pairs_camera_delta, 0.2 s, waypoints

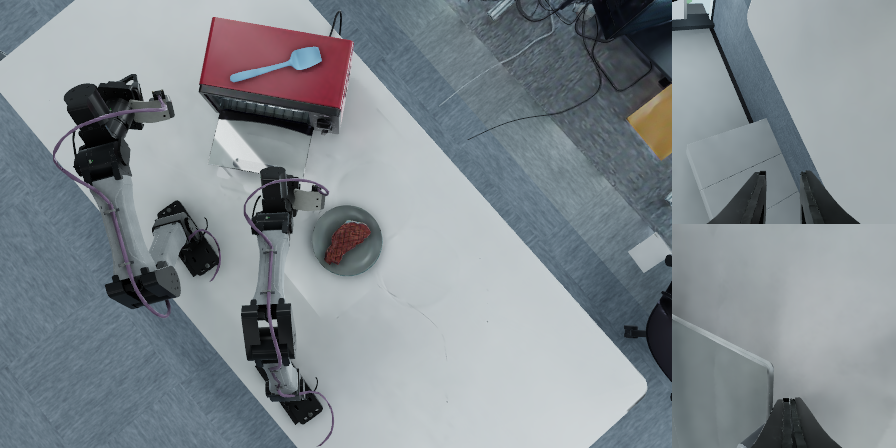R -115 -106 1313, 11 -46 88, -10 88 47, 0. L -425 -296 1074, 4 -77 64, -5 63 77, 15. Camera 1358, 0 -7 -100

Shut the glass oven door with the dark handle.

R: position x=+3 y=-22 z=-24 rotation rx=+4.9 ry=+0.2 rz=+0.4 | L: position x=+0 y=+0 z=+0 rotation rx=+0.0 ry=+0.0 rz=+0.0 grip=+1
